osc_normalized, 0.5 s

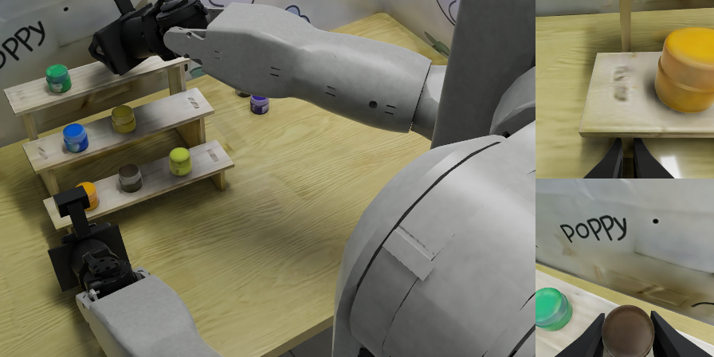R 808 1 224, 85 19 -50, 21 -98 0, 34. L 673 167 22, 89 -17 -42, -19 -98 0, 8. Base. Camera -99 436 909, 54 -46 -71, -64 -77 0

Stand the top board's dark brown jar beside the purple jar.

[-0.112, -0.385, 0.011, -0.012, 0.003, -0.095, 1.00, 0.000, 0.000, 0.000, 0.000, 0.000, 0.000, 1.00, 0.000, 0.000, 0.000]
